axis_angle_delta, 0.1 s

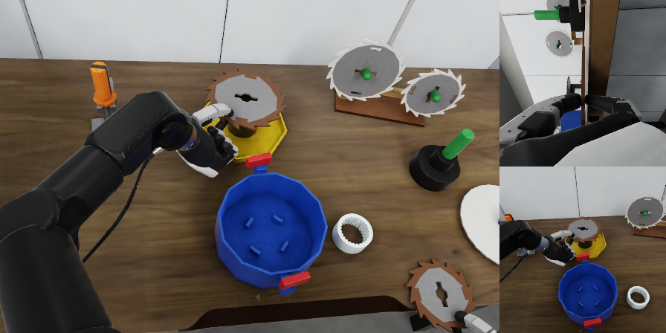R 178 -310 7, 97 23 0, 0 1 -100, 3, tips -5 132 176, -4 153 173, -14 122 115, -33 124 111, -52 127 109. L 578 48 91, 68 -73 1, 1 0 -100, 3, tips 9 133 173, 7 155 172, 17 124 114, 36 124 110, 55 128 108. Camera 84 181 724, 50 -20 -84, -16 -98 14

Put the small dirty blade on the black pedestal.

right gripper: 0.0; index: 0.0 0.0 0.0; middle: 0.0 0.0 0.0
left position: -0.1 -0.1 -0.1; rotation: 0.44 0.22 -0.87 0.4; gripper: 0.0; thumb: 0.0 0.0 0.0; index: 0.0 0.0 0.0; little: 0.0 0.0 0.0
